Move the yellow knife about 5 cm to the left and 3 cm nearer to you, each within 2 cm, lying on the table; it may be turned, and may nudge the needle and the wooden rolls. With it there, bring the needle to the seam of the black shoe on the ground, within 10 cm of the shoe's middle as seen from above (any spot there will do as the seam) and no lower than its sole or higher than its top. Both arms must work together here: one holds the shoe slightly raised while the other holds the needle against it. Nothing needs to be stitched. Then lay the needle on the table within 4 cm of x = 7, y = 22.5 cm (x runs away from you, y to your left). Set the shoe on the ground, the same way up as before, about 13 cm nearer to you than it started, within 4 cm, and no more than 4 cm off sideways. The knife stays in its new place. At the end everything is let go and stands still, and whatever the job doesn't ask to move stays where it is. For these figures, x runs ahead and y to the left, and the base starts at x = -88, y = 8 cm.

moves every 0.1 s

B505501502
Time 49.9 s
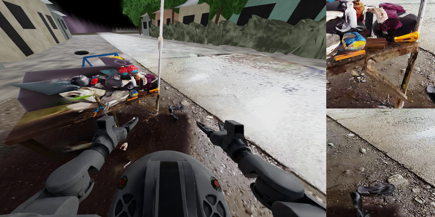C541 R566609341497538592600503503119e553584181 L447604346500534594600496501119e440584181 E500542

B510502501
B515503501
B519504501
B521504500
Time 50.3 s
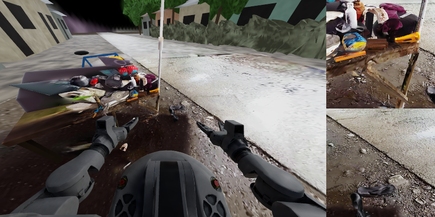C541 R563608342498538592600503501119e548583182 L443603348501534594600496500119e435583184 E500542

B521505500
B521505501
B521505501
B522505500
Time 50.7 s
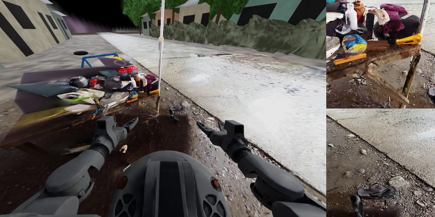C541 R567605337497538592600503502119e554580177 L447601343500534594600496501119e441580178 E500542

B522505500
B522505501
B522505501
B522505500
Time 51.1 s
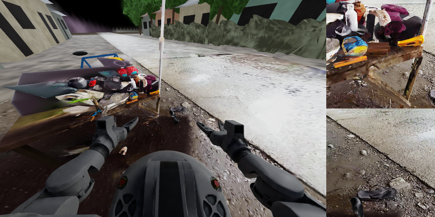C542 R565609340497538592600503502119e551584180 L445605346501534594600496501119e438585181 E500542

B522505500
B522505500
B522505501
B522505501
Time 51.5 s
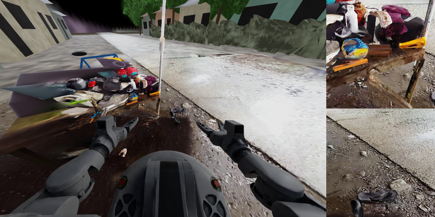C542 R565608338497538592600503502119e551583177 L445603343501534594600496501119e438583178 E500542

B522505500
B521505500
B521505500
B521505500
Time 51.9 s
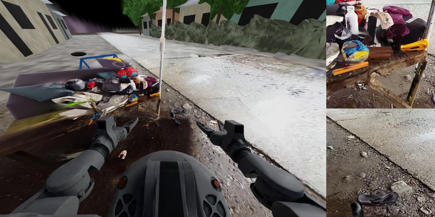C541 R563608344495538592600503504119e554584184 L444604347498534594600496503119e440584182 E500542

B522505501
B522506501
B522506500
B522506500
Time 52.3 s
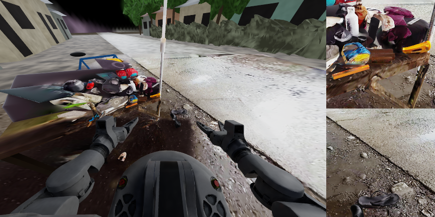C541 R564606339499538592600503500119e547581179 L444602346502534594600496499119e434581182 E500542

B522505501
B522505501
B522505500
B522505500
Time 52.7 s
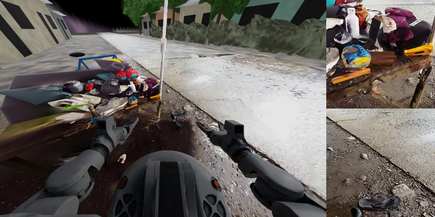C542 R566605343497538592600503503119e553580183 L446601348500534594600496501119e440580183 E500542

B522505501
B522505501
B522505500
B522505500
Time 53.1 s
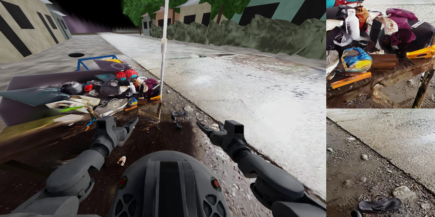C541 R567605339495538592600503504119e557580179 L448600342499534594600496503119e444580178 E500542

B521505500
B521505500
B521505500
B522505501
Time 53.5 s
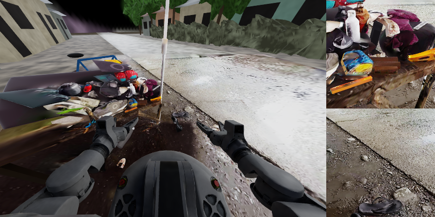C541 R564606340496538592600503503119e552581180 L445601345500534594600496501119e439581180 E500542

B522505501
B522505500
B522505500
B522505501
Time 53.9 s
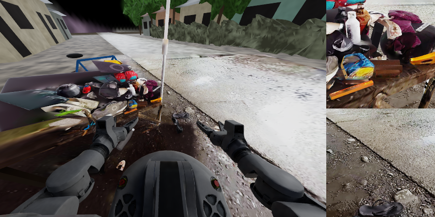C541 R562608339497538592600503502119e548583179 L442604345501534594600496500119e435583180 E500542

B522505500
B522505500
B522506501
B522506501
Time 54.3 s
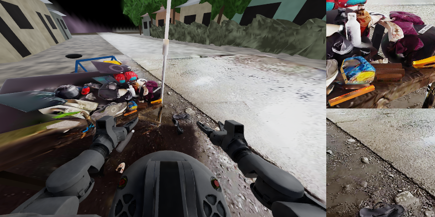C542 R565609338497538592600503502119e551584178 L446605344501534594600496500119e438584179 E500542

B522505500
B522505500
B522505500
B522505500
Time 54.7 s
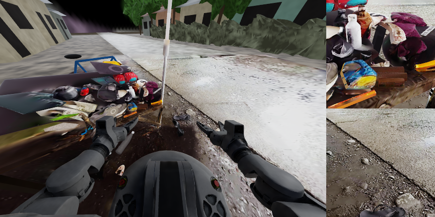C541 R565607340498538592600503502119e550582180 L445603346501534594600496500119e437582182 E500542

B522505500
B521505501
B521505501
B521505500
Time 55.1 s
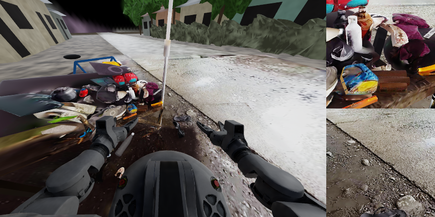C541 R566608340497538592600503502119e553583180 L447603345501534594600496501119e440583180 E500542

B522505500
B522505501
B522505500
B522505500
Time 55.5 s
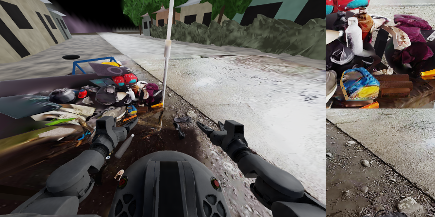C542 R565609337496538592600503503119e552585177 L445605342500534594600496501119e439585178 E500542

B522505501
B522506501
B522506500
B522506500
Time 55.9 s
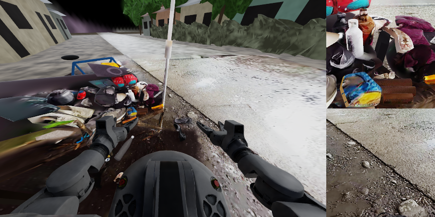C541 R565610339497538592600503502119e551586179 L445606345501534594600496501119e438586180 E500542

B522505501
B522505501
B522505500
B522505500
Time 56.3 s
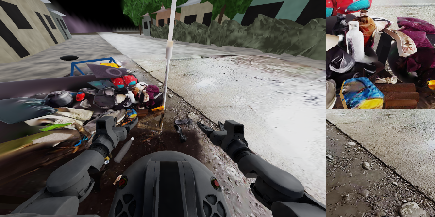C542 R563604338497538592600503502119e550579178 L444599343501534594600496501119e437579178 E500542

B522505500
B521505500
B521505501
B521505501
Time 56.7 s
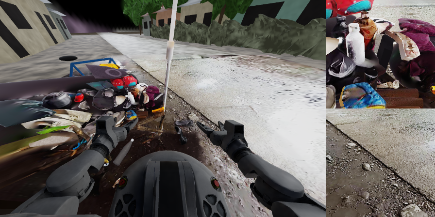C542 R564607339498538592600503501119e549582179 L445603347502534594600496499119e435582182 E500542

B522505500
B522505500
B522505501
B522505501
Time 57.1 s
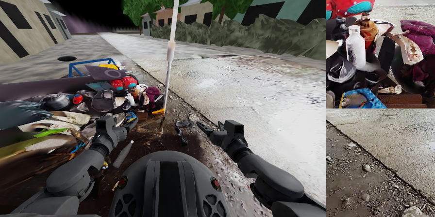C541 R565608344496538592600503503119e553583183 L446603348500534594600496502119e440583183 E500542

B522505500
B522505500
B522505501
B522505501
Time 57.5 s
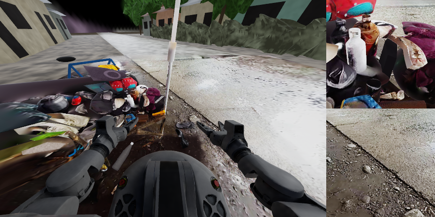C541 R568605340497538592600503503119e555580180 L448601345500534594600496501119e442580181 E500542

B522505500
B522505500
B521505500
B521505500
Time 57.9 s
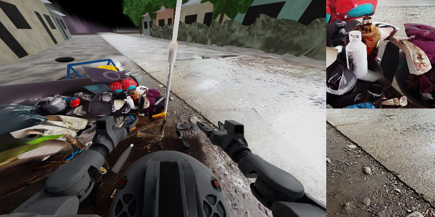C541 R567604341497538592600503502119e553579181 L448599347501534594600496500119e440579182 E500542

B521506500
B522506501
B522506501
B522505500
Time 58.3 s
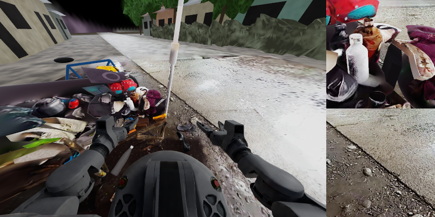C542 R563608338498538592600503501119e547583178 L443604345502534594600496499119e434583181 E500542

B522505500
B522505501
B522505501
B522505500
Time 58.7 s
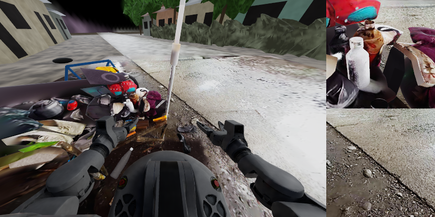C542 R565608340497538592600503502119e552583180 L446604345500534594600496501119e439584180 E500542

B522505500
B522505500
B522505501
B517504501
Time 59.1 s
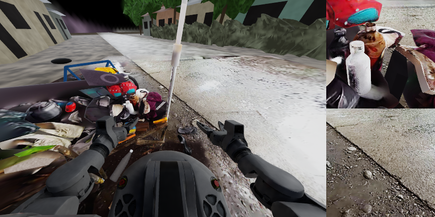C540 R565601343497538592600503502119e552576182 L446596348501534594600496501119e439576183 E500542

B512503500
B507503500
hold
hold
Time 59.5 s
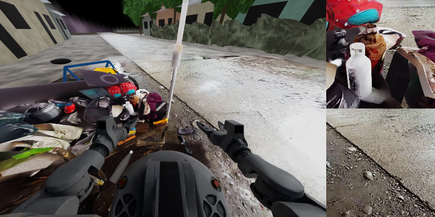C541 R565608341497538592600503502119e553583182 L446603346500534594600496501119e439583182 E500542

hold
hold
R492502503497493497460 L502499493497507501460
R484504506494487493460 L504500486494514503460
R480501510495484492460 L507498484493517503460
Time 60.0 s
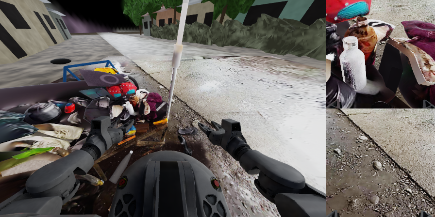C541 R562610342489545589599498514070e560589188 L446604342511540591599499489070e434582182 E500542

R480501511495484492460 L509498485493517503460
R481502510494484491460 L509497486494517503460
R480500510494484491483 L509498485494517503467
R481499511495484491500 L508499485493517503482
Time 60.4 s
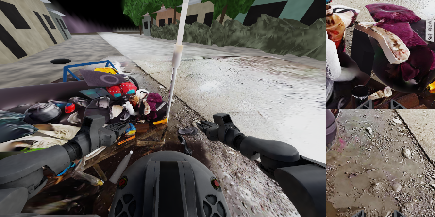C541 R553613345475555579592489537024e578599207 L449604335530549582594500466010e421581187 E500542

R483500511495484491500 L507499485493517503495e454487518
R484501510495484491500 L506498486494517504500e452479517
R485501510494484491500 L505501484493518504500
R486501509493485490500e583457572 L506501483492518504500
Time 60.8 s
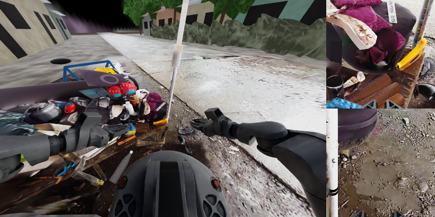C541 R545615347463563568580486558024e599596228 L451604328546559567583500444006e405574194 E500542

R488500510493485488500e577446577 L505500484493517504500
R486499509493483486500e565441582 L503500491496510502500
R487496510493482485500e552438582 L501500498499504501500e489484501
R491490516498484484500e534441576 Le493487497
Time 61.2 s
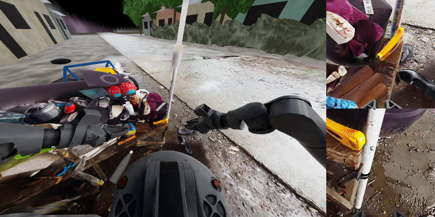C541 R536618345459577550562484577024e618579254 L452604325552563558575498434006e396567199 E500542

R490484521504487485500
R483482516505487486500
R481480514504487487500e500450562
R480476516505487487500e494444563 Le497490496
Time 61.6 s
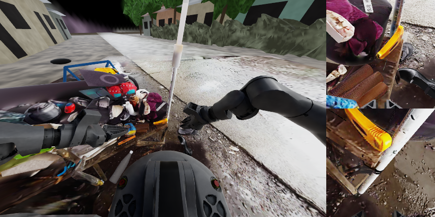C541 R529619345465584541542475587024e620563277 L452604325552563558575499434006e395565198 E500542

R477474516505486486500e487438564 Le496488496
R472472515506485486500e478434564
R470471514506483485500e469432562
R469471514505483485500e462432557
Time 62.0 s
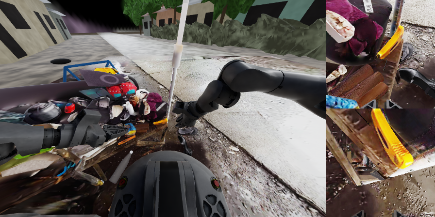C541 R520616345474590535519469593024e612544297 L452604325552563558575499434006e394563198 E500542

R468473513505484486500e457438547
R467480511502485488500 Le496487496
R468488508499486489500 Le495486496
R473496508496488489500 L500501498
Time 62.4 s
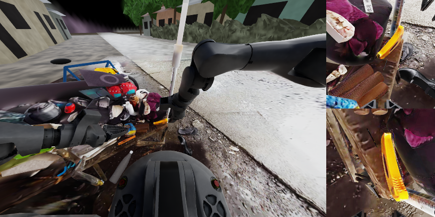C541 R510612348483594530495469595024e595525312 L452604325552563558575499434006e393560197 E500542

R477499507494490491500e461457514
R479498507495492493500e466457508
R484492509500495497500
R487495507500496497500 Le496488497
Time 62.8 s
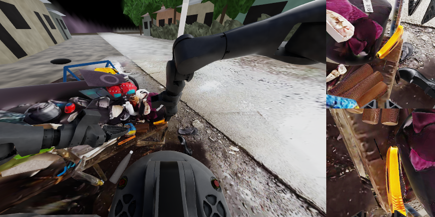C541 R504612351490597522484476596024e584512316 L452604325552563558575499434006e393560197 E500542

R491501504497496496500e480478500 Le496488497
R489501504497496497500e480476499
R489496506499497498500
R491498503499497498500
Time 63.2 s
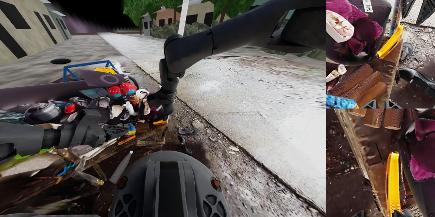C541 R501612352493598518479481596024e577506316 L452604325552563558575499434006e392557196 E500542

R493500503499497498500
R494501502499497498500 Le497490498
R494501502499498498500e487490499 Le497490498
R495501502499498498500e488490498
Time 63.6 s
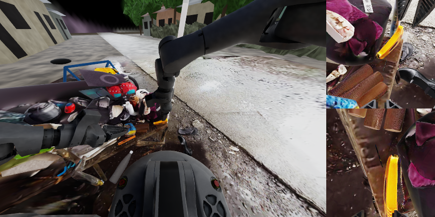C541 R499613353496599516475483595024e573504316 L452604325552563558575499434006e391555196 E500542

R495499501
R498499500
hold
hold
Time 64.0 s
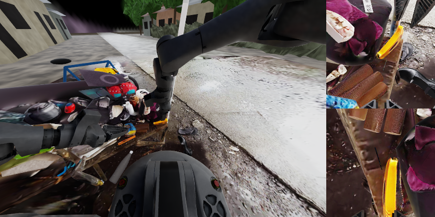C541 R498613353496599516475484595024e571503316 L452604325552563558575499434006e391555196 E500542

hold
hold
hold
R499511506
R498521512
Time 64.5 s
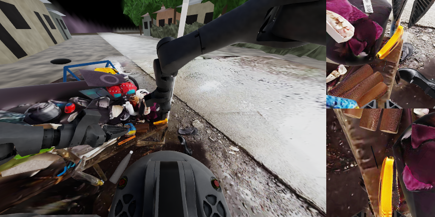C541 R498615356496599517474483595024e571504316 L452604325552563558575499434006e391555196 E500542

R498517507
R498516503499501501500
R498518505
R499517505
